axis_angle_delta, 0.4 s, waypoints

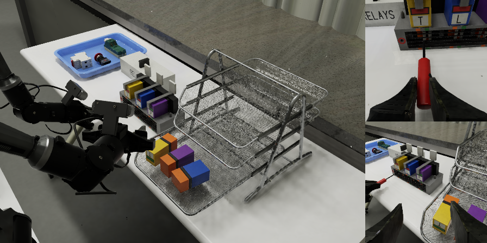R 306 -205 190, 73 61 -31, 65 -76 1, 54. L 354 91 37, 89 4 -45, 3 -100 -4, 15. Camera 4 -789 704, 49 63 -61, 79 -61 1

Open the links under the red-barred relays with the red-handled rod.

right position: 0.0 0.0 0.0; rotation: -0.19 -0.21 -0.96 0.1; gripper: 5.4
left position: -1.9 3.6 -0.9; rotation: 0.31 0.94 -0.13 3.1; gripper: 0.0
